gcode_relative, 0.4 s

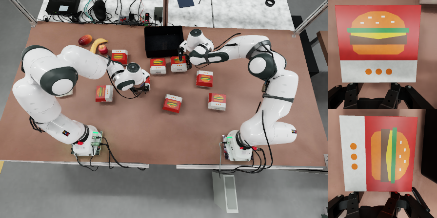R 592 -187 25, 1 -1 -100, 99 11 1, 60. L 337 175 24, 2 1 -100, 11 -99 0, 59. Camera -143 -2 1133, 30 0 -95, 3 -100 1

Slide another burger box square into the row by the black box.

T1 G91 G1 X1.3 Y-0.2 Z0.4 A-0.1 B-0.2 C0.1 S60.4
T2 G91 G1 X0.0 Y0.0 Z0.0 A0.0 B0.0 C0.0 S58.6
